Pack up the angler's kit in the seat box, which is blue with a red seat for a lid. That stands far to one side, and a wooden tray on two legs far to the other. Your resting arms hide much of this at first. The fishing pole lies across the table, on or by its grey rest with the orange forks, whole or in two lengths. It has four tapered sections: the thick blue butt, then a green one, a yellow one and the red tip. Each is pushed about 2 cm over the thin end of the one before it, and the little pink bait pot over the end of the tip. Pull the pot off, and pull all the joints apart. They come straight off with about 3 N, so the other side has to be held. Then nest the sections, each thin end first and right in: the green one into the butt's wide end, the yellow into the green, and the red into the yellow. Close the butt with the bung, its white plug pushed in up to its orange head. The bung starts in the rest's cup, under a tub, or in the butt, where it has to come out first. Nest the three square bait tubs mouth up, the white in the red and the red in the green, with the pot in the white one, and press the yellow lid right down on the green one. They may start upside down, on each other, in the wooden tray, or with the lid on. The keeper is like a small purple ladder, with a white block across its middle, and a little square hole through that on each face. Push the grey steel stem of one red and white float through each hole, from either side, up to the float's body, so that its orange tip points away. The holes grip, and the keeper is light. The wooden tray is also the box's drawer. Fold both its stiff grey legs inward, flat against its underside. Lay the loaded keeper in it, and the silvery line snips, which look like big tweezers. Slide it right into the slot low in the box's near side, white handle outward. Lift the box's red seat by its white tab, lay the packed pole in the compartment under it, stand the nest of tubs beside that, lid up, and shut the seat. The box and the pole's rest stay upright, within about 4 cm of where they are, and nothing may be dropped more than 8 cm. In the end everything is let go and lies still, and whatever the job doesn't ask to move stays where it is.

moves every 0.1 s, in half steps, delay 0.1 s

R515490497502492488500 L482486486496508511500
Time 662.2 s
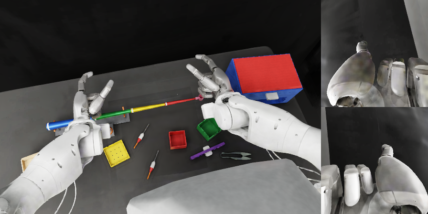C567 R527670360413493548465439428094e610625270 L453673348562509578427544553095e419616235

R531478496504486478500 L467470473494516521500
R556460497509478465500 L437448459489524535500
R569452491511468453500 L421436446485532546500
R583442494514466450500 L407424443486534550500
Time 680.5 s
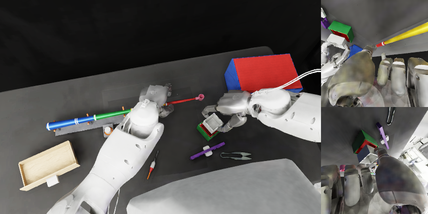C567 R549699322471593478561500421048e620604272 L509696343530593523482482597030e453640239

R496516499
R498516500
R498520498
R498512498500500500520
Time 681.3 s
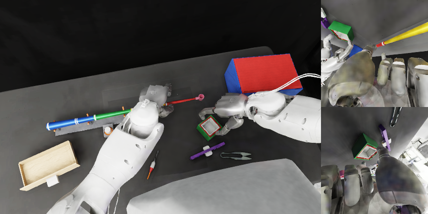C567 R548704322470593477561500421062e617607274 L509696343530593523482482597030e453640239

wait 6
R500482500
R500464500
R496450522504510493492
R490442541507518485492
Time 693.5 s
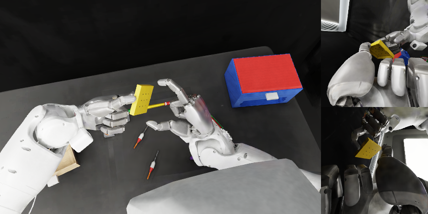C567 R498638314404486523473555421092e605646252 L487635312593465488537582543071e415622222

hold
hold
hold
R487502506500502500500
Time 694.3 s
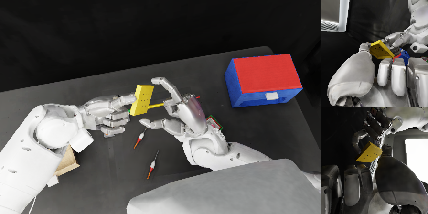C567 R494638315404487524472555421092e600648252 L487635312593465488537582543071e415622222

R481502502
R489500504498502500460
R498500502498502500460e493506493
R500500500500500500460
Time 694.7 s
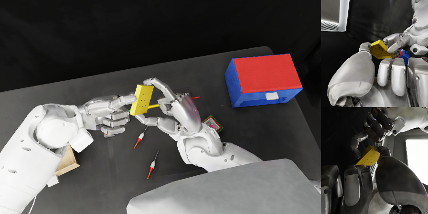C567 R490638316404487525472554421072e596651249 L487635313593465488537582544071e415622222

R500500500500500500460
R500500500500500500460
hold
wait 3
L500500500500500502527
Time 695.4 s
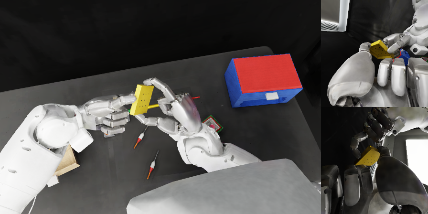C567 R490638316404487525472554421072e596652248 L487635313593465488537582543071e415622222

L500500500500500502527
L500502500500500500521
hold
hold
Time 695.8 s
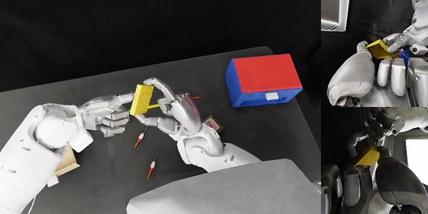C567 R490638316404487525472554421072e596652248 L487635313593465488536582543091e415622222

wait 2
L479508502
L458516504
R515492499e503510476 L438528502506500509500
R529484498e515510466 L423538497513498519500e476460499
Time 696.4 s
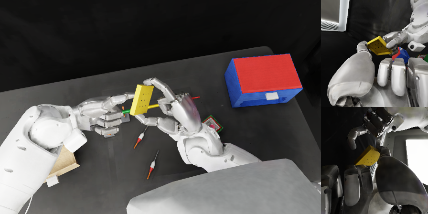C567 R491638316404487525472555421072e597651248 L481638313594467488535583544091e414621222

R539510498496496487490 L412552489520498532488e467452490
R548532503495492475490 L401558483528498544488
R566562509494488460490 L404562479530498547487
R573582510492486449490 L404564479530498547492
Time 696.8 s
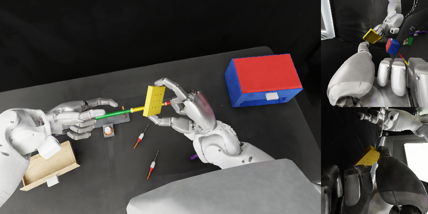C567 R502644316402505519487555418072e608647245 L460652310599501485508579561076e408614218

R579586511490484445490 L405564477528498546489
R583588512491484443490 L403564477528498546492
R583588514491484443490 L405564477528498546489
R581590514491482443490 L405564477530498547492e483474470
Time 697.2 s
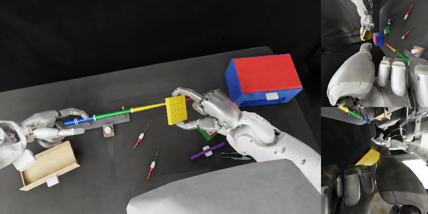C567 R517661318409542507516549414072e621637246 L441665305593534490485564575061e405611211

R583588514491482443490 L403566477530498547488e485476473
R581586514492484446490 L402562479530498547492
R579586513492484446490 L407564478528498546489
R579586513490484445490 L407564478528498546492
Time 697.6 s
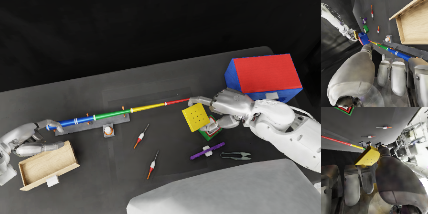C567 R537683321440579490548526416072e626628251 L418680300572569504464532587041e403607205

R573578514492484449490 L412560479526498542491
R565574513493484454490e484484538 L423556479523498537494
R539558508496492471490e484490529 L438544482519498530494
R515540509500498488490 L452534486516500523500
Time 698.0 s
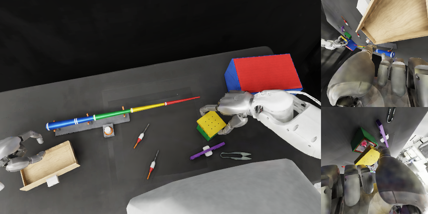C567 R550698322468593481561504421072e624626256 L402691297551584518457507590029e403608202

R504524503 L477520493508500512500
L496506497
hold
hold
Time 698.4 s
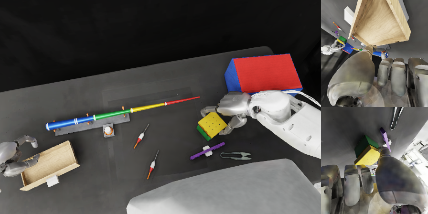C567 R551703323472594481561502421072e622627258 L398694295545587522457499590026e403609201

hold
R500498498500498510490
R501500494500498520490
R503506494498500518490
R503510496498500512490
R496512497499498506490
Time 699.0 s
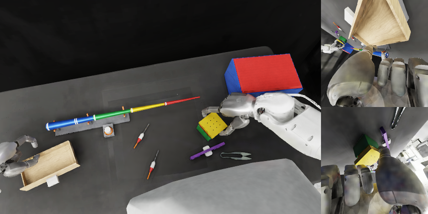C567 R551703322461590480562509422072e622628257 L398694295545587522457499590026e403609201

R494512499e494496511
R492508500500500498490e495490513
R489500506501502496490
R493504503498500489490
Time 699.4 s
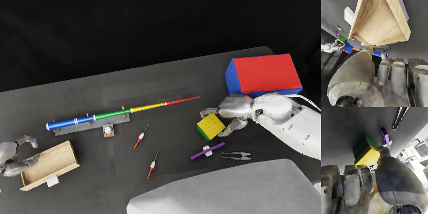C567 R550705322461590480562509422072e621627259 L398694295545586522457499590026e403609201

R498508502499500484490
R498508500498500487490
R500510500498500491490
R500514502
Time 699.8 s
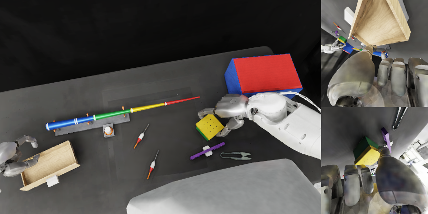C567 R549707322470593478563502422072e620627260 L398694295545586522457499590026e403609201

R500516500e494494511
R500510498e498490510
hold
R502498500
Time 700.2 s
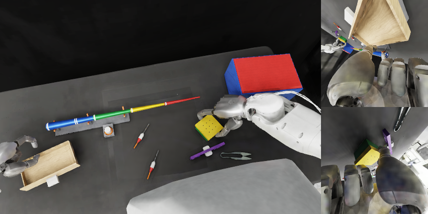C567 R549708322470593478563502422072e619626262 L398694295545586522457499590026e403609201

R502494500
R502496500
hold
hold
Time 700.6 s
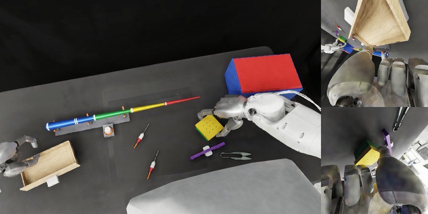C567 R549708322471593478563501422072e619626262 L398694295545586522457499590026e403610202

hold
L502514502
L502528502
L504534501
L504532501
L504526501
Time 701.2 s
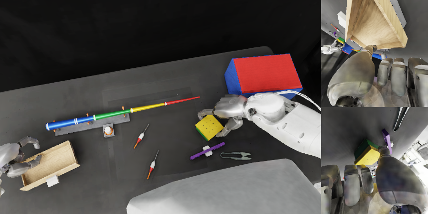C567 R549708322471593478563501422072e619626262 L398700296545586523456499590026e405613204

L502520500
L502510500500500500475
L504504501500500500475
hold
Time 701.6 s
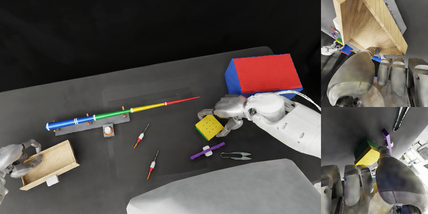C567 R549708322471593478563501422072e619626262 L398703296545586523456499590004e406615205

hold
hold
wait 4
R500500500500500500524 L502478500
R500500500500500500524 L502454498
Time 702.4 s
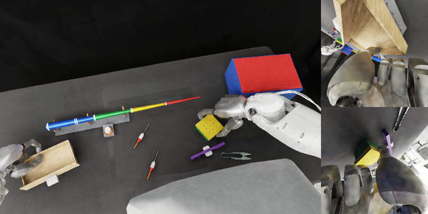C567 R549708322471593478563501422072e620625262 L399702296545586522457499590004e406614204

R500474500500502500517 L535448497512496492499
R498450500 L576452497524492482499
R467440490485518505488 L597462493531492479499
R435436477469534512488 L604466492533490478499
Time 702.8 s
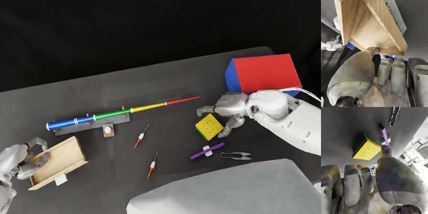C567 R547700322469592477559500420087e622623261 L411692295551579534453492588004e403609198

R417442467458542516478 L610470491533490476499
R405446463454548517483e494508499 L610470491533490476499
R400448458454550517478e490514500 L613468494533490476499
R401446462454550517484 L613468494533490476499
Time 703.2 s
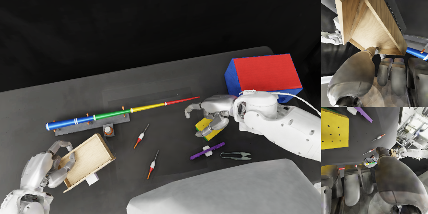C567 R528687315447577464530478407055e622625260 L435685294560557556445479580004e404613193

R400448460451550519476 L611468493533492476499
R398448460453550519484 L607470495531492476499
R400448460455548520479 L582478498522492480499
R403448463455548520486e463502532 L557484499515494487499
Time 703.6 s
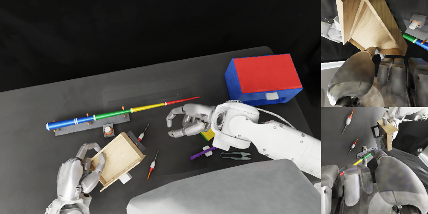C567 R504674306421552468497444417015e616630261 L459678292563529572434471570004e411624192

R426462471465536513487e473466554 L525490499509498496499e527534475
R452468486478524508493 L507500497
R474482495491512504500
R494496501
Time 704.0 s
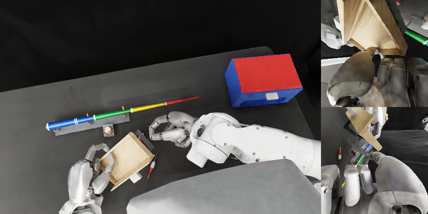C567 R493668301412540475487429431000e611628267 L463677292563525573433470568004e415629190

hold
hold
R489518494499498506500
R476536489498494512500
R476536487488490518500
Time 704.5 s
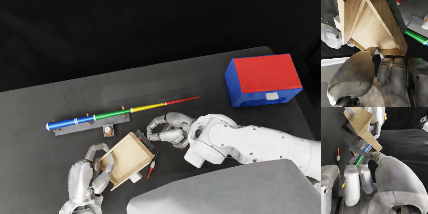C567 R491670301411537475490428431000e610629267 L462677292563525573433470568004e415629190

R482526490479490522500e487502506
R485518493477490524500e488498510
R486510497477488524500
R487512491475488524500
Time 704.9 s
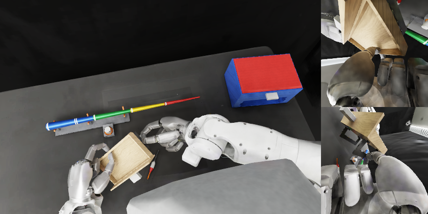C567 R487675299409517463508419442000e606631267 L462677292563525573433470568004e415629190

R486512489475488524500
R484508487477488524500
R485506485477488524500
R486504487475488524500
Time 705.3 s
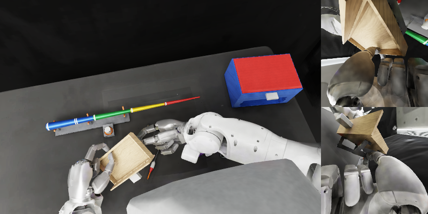C567 R484678297411493454528413460000e601636267 L462677292563525573433470568004e415629190

R487502485475488524500
R485500485475490526500
R485498485477490524500
R489496486479488522500
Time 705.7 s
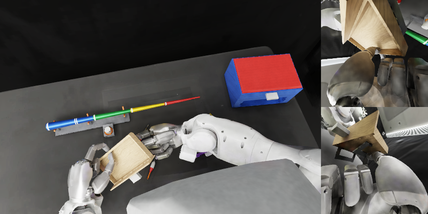C567 R481678295419468451546414479000e593640266 L462677292563525573433470568004e415629190

R488496487480490520500
R490496488483492515500
R494496491487494512500
R495498493490494510500
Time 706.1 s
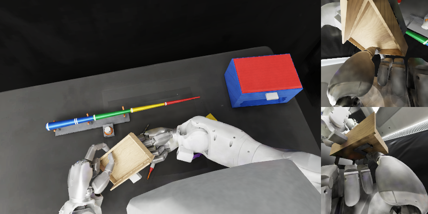C567 R480677293428451451558419494000e585643265 L462677292563525573433470568004e415629190

R496496491490494510500
R494496491490496510500
R494496491490494510500
R495496493495496507500
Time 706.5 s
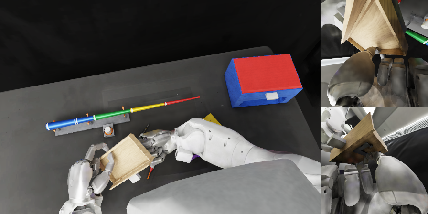C567 R479677292433443453564423502000e580644264 L462677292563525573433470568004e415629190

R497496495
hold
hold
hold
